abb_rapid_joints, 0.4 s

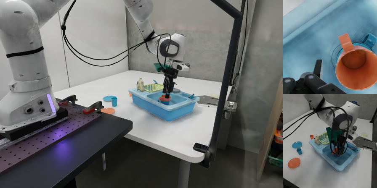R joints -32 50 3 -92 3 131 26, 565 -296 108, -12 16 -98, 84 55 -1, 85. Camera -314 -653 454, 81 48 -34, 51 -86 0
MoveAbsJ [-31.7,50.3,2.9,-91.6,3.0,130.8,26.2], vmax, fine, tool0;
g_MoveTo 84.7;

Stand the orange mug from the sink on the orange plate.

MoveAbsJ [-31.5,52.2,2.7,-90.2,2.9,132.0,26.5], vmax, fine, tool0;
g_MoveTo 84.8;
